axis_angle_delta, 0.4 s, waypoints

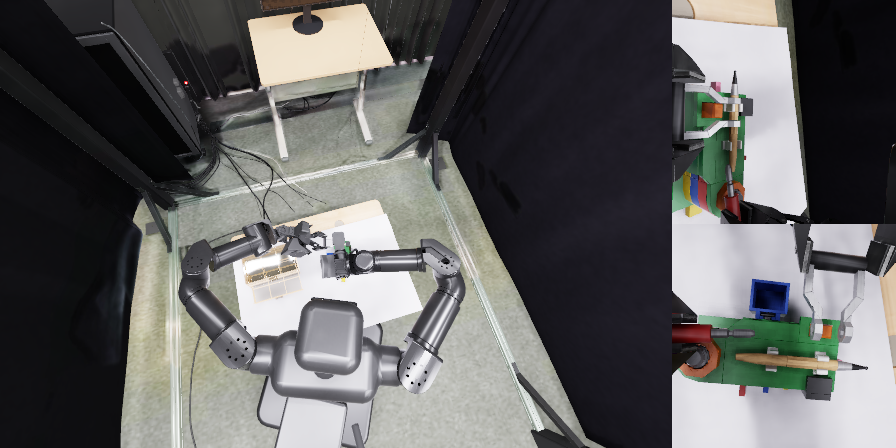R 336 -21 147, 15 0 -99, 19 -98 2, 13. L 446 57 154, 8 -87 -49, -100 -9 0, 45. Camera 66 -6 1294, 38 2 -92, 8 -100 2

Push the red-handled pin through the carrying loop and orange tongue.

right position: 0.2 0.6 -0.2; rotation: -0.28 -0.64 -0.72 2.4; gripper: 0.0
left position: 0.0 0.0 0.0; gripper: 0.0
